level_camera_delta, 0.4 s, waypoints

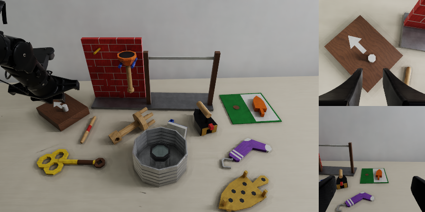R 279 217 185, -1 7 100, 100 0 1, 100. L -295 353 486, -5 86 50, 99 0 10, 27. Camera 452, -1 62 78, 100 2 0

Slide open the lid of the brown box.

R500500500 L497551528500500500501
